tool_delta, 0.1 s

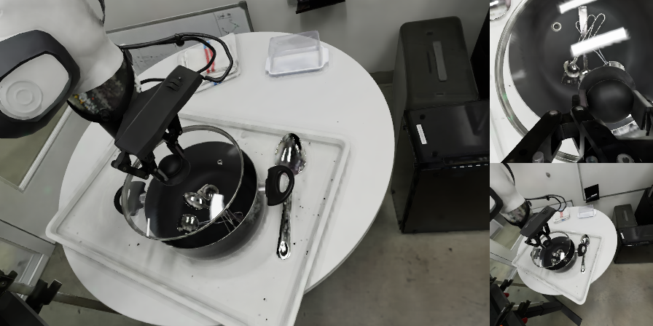R -254 410 313, 1 100 -1, -52 0 -86, 46. Camera 615, -23 79 56, 96 27 0

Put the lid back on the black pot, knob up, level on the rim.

R507490503500499498460
